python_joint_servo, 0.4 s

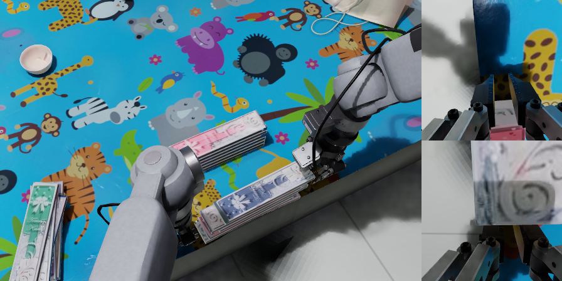R joints 14 57 -105 70 45 -15 -29, 440 -209 16, 0 13 -99, 100 1 0, 16. L joints 32 -72 23 -70 -141 -35 -70, 441 80 16, 0 -13 -99, 100 1 0, 15. Camera 100 200 1015, 45 -23 -86, -45 -89 0
right.servo_j([0.243, 0.995, -1.834, 1.225, 0.781, -0.253, -0.502])
right.gripper.move(0.016)
left.servo_j([0.558, -1.251, 0.398, -1.224, -2.453, -0.611, -1.223])
left.gripper.move(0.015)

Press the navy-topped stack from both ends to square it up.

right.servo_j([0.247, 1.050, -1.806, 1.253, 0.812, -0.339, -0.482])
right.gripper.move(0.014)
left.servo_j([0.537, -1.315, 0.424, -1.202, -2.428, -0.663, -1.234])
left.gripper.move(0.014)
